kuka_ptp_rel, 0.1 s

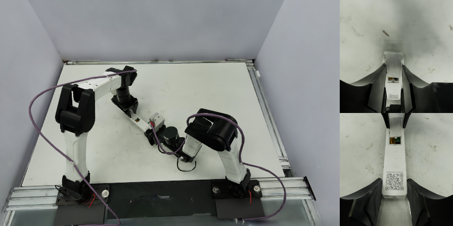R joints 55 119 33 72 10 2, 281 50 18, 68 69 -24, 71 -70 0, 36. L joints -22 123 95 -60 -5 -68, 373 141 35, 7 8 -99, 72 -70 0, 28. Camera -185 -26 867, 55 -2 -83, -4 -100 1

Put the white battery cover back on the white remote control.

R: PTP_REL {A1 -0.09, A2 -0.19, A3 0.09, A4 0.01, A5 -0.04, A6 -0.14}
R: GRIP(0.0)
L: PTP_REL {A1 0.03, A2 -0.19, A3 0.78, A4 -2.11, A5 -0.12, A6 0.15}
L: GRIP(27.5)
